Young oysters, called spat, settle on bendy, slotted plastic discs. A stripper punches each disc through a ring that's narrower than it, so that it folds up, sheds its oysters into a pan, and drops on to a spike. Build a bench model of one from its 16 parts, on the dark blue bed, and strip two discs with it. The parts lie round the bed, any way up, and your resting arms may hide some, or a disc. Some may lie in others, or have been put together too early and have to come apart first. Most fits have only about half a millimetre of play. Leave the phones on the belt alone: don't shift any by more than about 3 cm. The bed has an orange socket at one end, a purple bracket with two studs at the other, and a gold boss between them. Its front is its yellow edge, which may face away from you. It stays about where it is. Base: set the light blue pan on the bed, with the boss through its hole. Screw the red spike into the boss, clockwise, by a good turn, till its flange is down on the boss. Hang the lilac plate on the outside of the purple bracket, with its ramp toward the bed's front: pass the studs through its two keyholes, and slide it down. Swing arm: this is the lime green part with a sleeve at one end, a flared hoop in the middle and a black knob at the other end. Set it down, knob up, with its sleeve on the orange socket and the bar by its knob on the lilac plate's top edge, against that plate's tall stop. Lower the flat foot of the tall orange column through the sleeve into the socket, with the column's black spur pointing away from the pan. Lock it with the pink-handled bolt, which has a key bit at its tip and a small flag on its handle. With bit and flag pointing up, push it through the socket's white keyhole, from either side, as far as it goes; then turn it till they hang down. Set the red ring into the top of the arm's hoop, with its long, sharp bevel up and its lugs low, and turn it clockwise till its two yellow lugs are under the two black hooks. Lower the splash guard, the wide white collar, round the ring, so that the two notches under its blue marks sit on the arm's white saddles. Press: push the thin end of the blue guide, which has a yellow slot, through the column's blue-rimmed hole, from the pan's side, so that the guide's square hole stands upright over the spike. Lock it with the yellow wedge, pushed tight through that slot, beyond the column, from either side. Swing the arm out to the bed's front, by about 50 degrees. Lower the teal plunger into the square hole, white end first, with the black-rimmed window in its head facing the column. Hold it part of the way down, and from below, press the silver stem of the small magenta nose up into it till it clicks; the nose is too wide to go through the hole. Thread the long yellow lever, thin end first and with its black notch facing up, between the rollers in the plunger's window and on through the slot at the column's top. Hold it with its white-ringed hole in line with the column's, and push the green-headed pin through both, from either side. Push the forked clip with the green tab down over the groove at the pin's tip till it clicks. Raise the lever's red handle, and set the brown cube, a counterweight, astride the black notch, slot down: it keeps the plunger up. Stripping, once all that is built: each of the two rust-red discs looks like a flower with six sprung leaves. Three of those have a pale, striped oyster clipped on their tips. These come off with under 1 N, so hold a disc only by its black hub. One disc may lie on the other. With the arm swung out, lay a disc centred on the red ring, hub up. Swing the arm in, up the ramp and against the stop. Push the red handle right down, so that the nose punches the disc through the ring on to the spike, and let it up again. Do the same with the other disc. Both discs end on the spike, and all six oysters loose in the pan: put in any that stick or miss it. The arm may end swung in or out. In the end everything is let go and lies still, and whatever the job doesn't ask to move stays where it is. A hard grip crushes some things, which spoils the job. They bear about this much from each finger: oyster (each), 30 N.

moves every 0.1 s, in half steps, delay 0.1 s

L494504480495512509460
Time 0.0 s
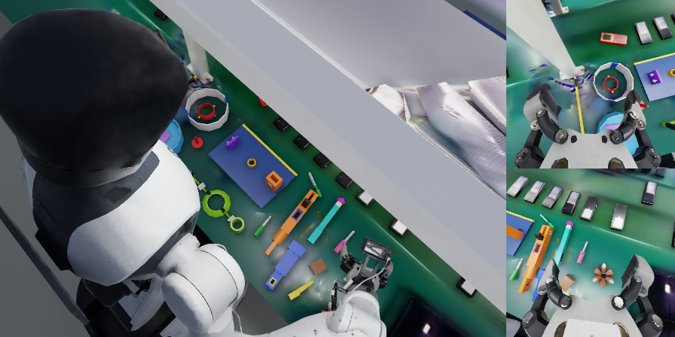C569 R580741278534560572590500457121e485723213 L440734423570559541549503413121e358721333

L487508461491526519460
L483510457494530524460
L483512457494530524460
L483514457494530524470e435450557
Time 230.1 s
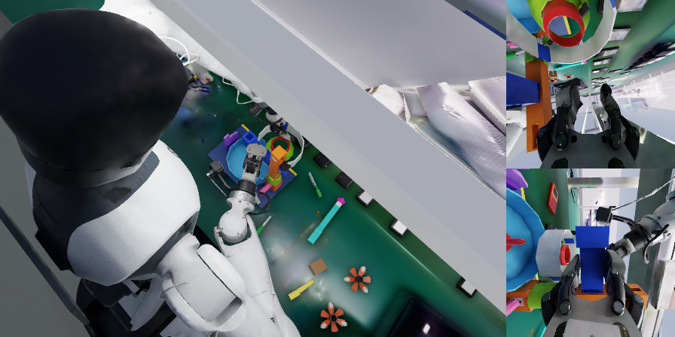C569 R506733355527501596500400501043e514717221 L534731363552580470568481570035e448623371

R508500494
R510500493
R507500493
R504500496
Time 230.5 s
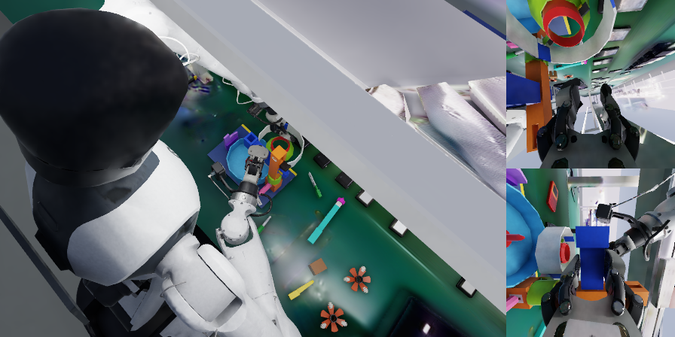C569 R507733353527501596500400501043e515716220 L534731363552580470568481570035e448623371

hold
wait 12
R500500500
R500500500500500500520
R500500500500500500520
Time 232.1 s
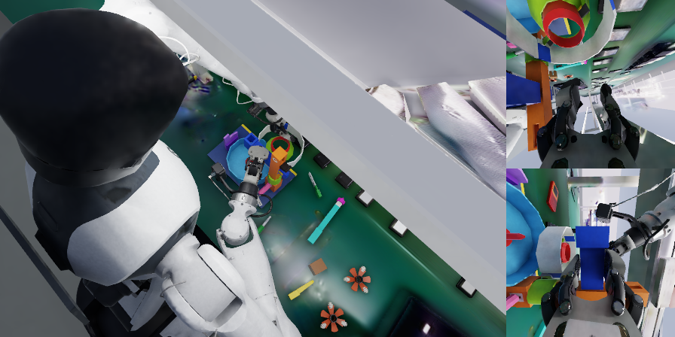C569 R507733353527501596500400501044e515716219 L534731363552580470568481570035e448623371

R500500500500500500517
R494502500500498500505
R494502500
R497502500
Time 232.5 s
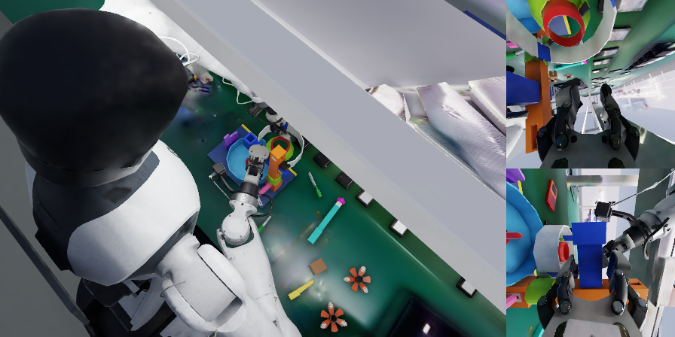C569 R507733353527501596500400501062e515715219 L534731363552580470568481570035e448623371

hold
R494502480
R489500462
R484502452
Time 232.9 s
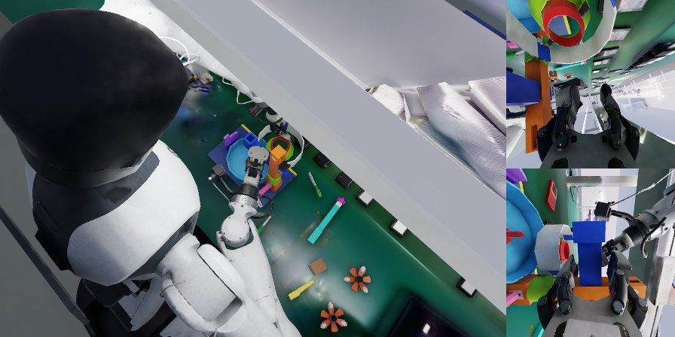C569 R506733350527500596499400501062e516713217 L534731363552580470568481570035e448623371

R484502452
R497506442490494496479
R511510433481488494479
R519508430481486491486
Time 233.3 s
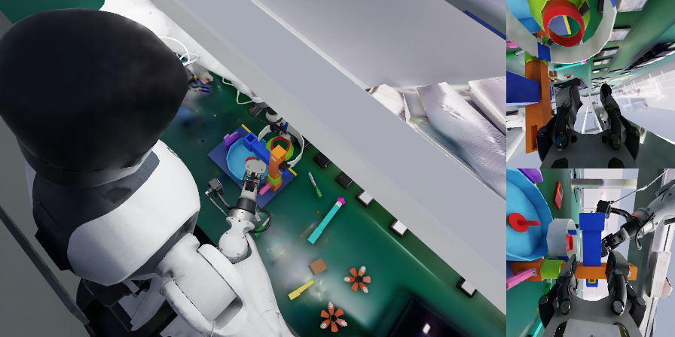C569 R506734338523506597497400507044e519702209 L534731363552580470568481570035e448623371

R520508431481490491500
R520514429481496494500
R519512430483498495500
R513512451486498498500
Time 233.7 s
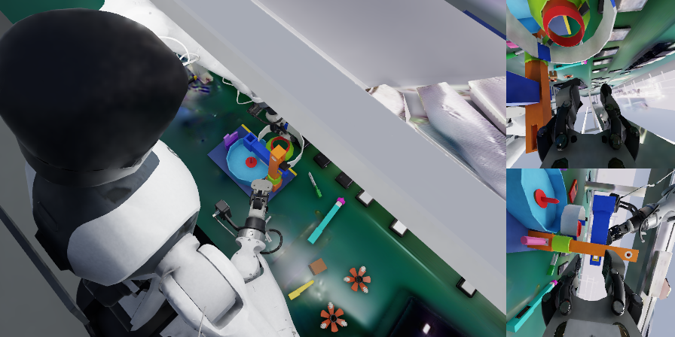C569 R510736324519517597491402519042e526683204 L534731363552580470568481570035e448623371

R513512451484494496500
R515514440480492495500
R517520429477492492500
R510512454486496495500
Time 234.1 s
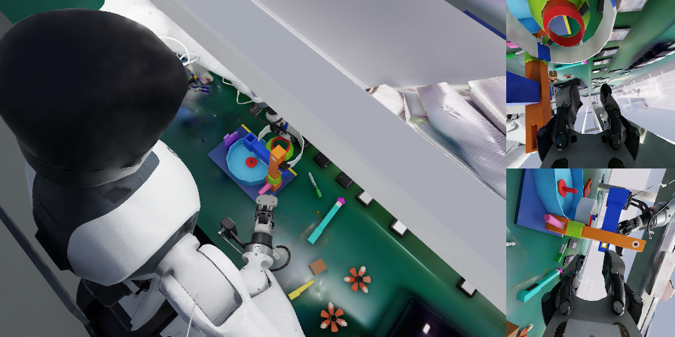C569 R513739312515528595487406531042e530666204 L534731363552580470568481570035e448623371

R510514454483494495500e521432528
R514516442477490495500e527412542
R511524436473488494500
R513522436473488494500
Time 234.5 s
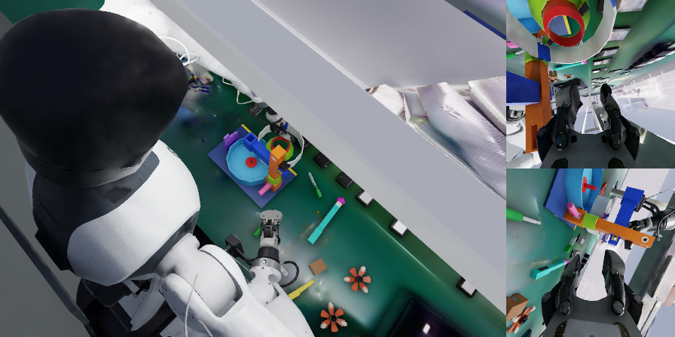C569 R516742302512541590481412543042e533650210 L534731363552580470568481570035e448623371

R516522433470488494500
R514518447476490494500
R512518449477490495500e512448552
R515522440472490495500e512444563
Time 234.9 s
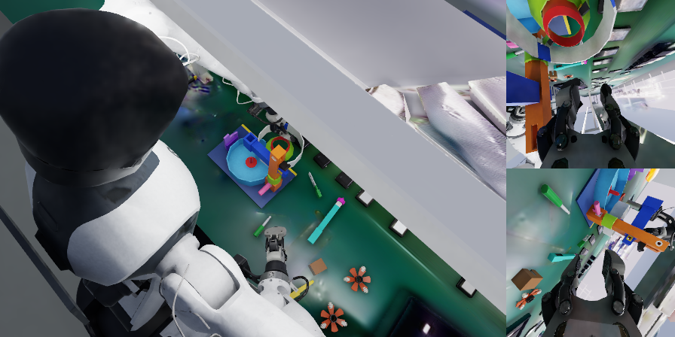C569 R519746290507556582474421556042e535637218 L534731363552580470568481570035e448623371

R513520451476492494500
R513518451477492495500
R515524440470494497500
R515522449474496495500
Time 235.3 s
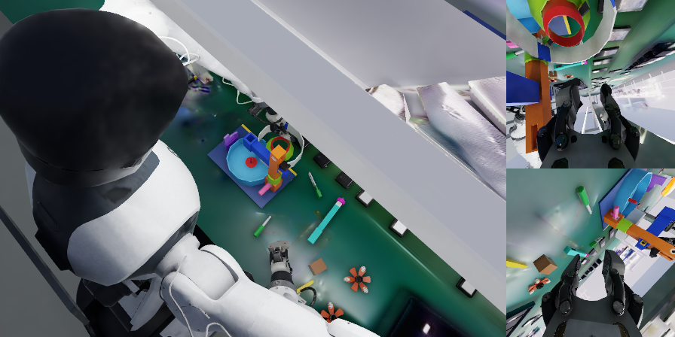C569 R523750279506571570468435569042e536629227 L534731363552580470568481570035e448623371

R513522451474494495500e506480547
R515528440467494497500e509480558
R510520457476494497500
R509520462476492497500
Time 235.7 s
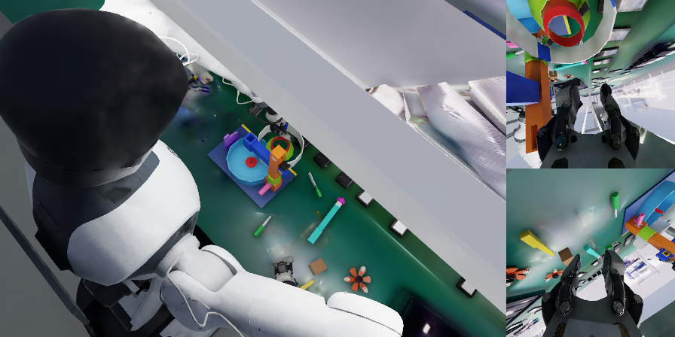C569 R525755269506583556464449578042e536625236 L534731363552580470568481570035e448623371

R513526451467492497500
R514530447462490497500
R513530451463490498500e510500559
R508518474479492499500e510502542
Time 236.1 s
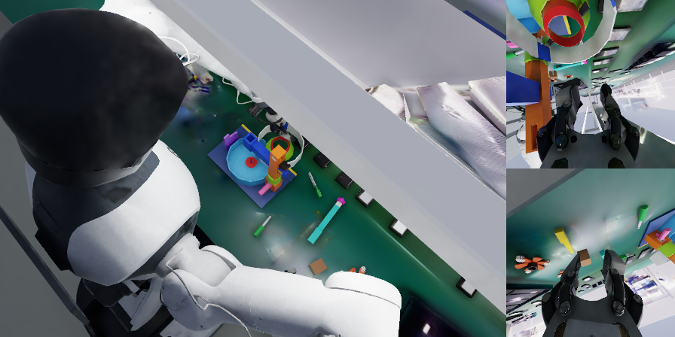C569 R528761258505594534459471586042e537624243 L534731363552580470568481570035e448623371

R505518477480494501500
R506522473476496499500
R506520476477494498500
R502512489487496499500
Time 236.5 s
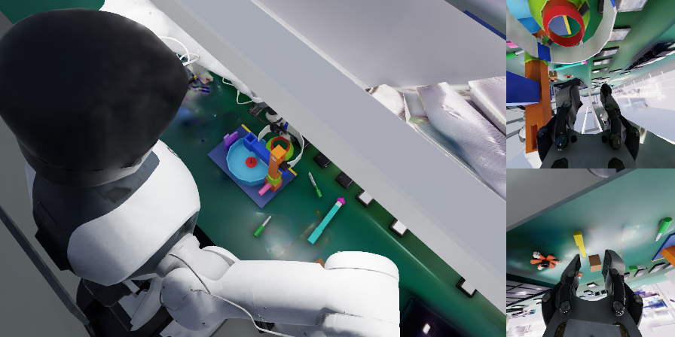C569 R529765253505598518455486588042e539625249 L534731363552580470568481570035e448623371

R503512491490498499500
R504514487489498500500
R501514490489496500500
R503510491490496499500
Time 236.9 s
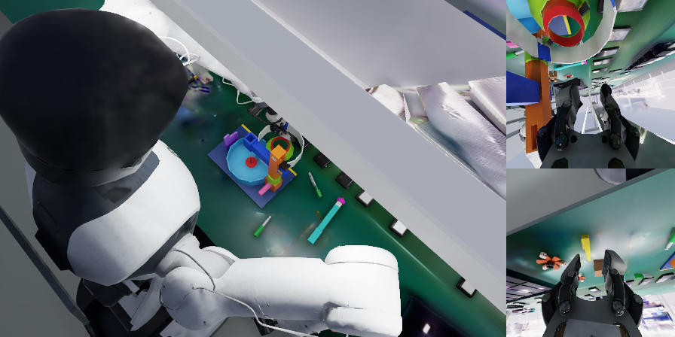C569 R530767250505599511454493588042e540626251 L534731363552580470568481570035e448623371

R501510493492498500500
R503510491492498500500
R503510494492498500500e506510520
R503508494492498500500e506510520
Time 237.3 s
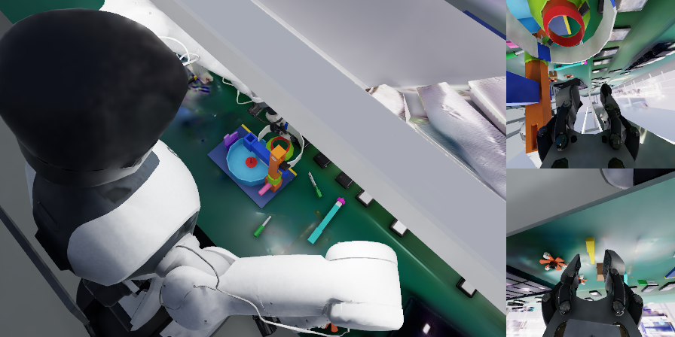C569 R531769249505600505453498588042e541628253 L534731363552580470568481570035e448623371

R500506497
hold
hold
hold
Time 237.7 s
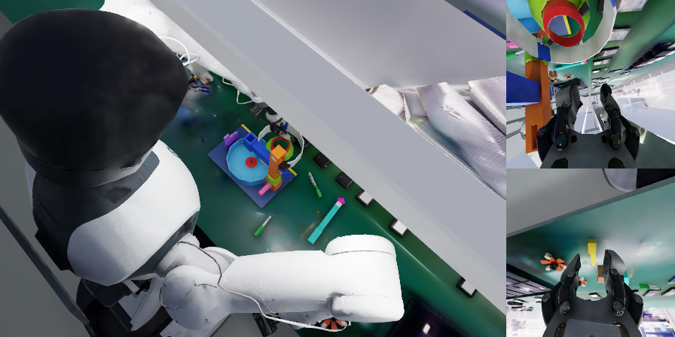C569 R531770248505600503452500588042e542630255 L534731363552580470568481570035e448623371

hold
R500514500501500499500
R497526500503498497500
R494530500
R494526500
R497516500
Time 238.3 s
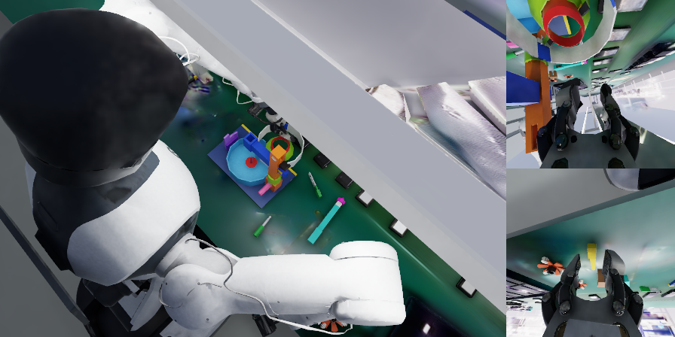C569 R531775248506600504451500587042e544634253 L534731363552580470568481570035e448623371

R499514499
R500514500
R501514501
R499512501
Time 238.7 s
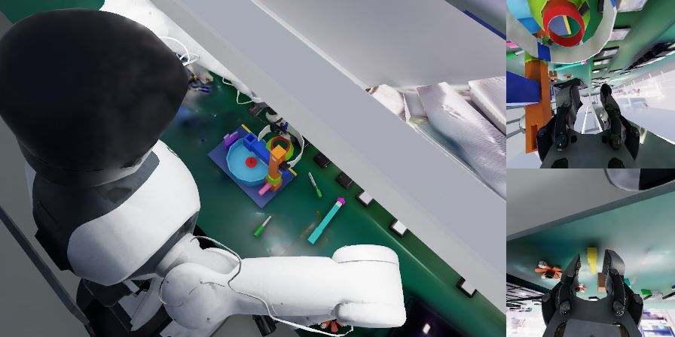C569 R531777248506600504451500587042e545638252 L534731363552580470568481570035e448623371

R499512501
R499512501
R500510500
R500506500
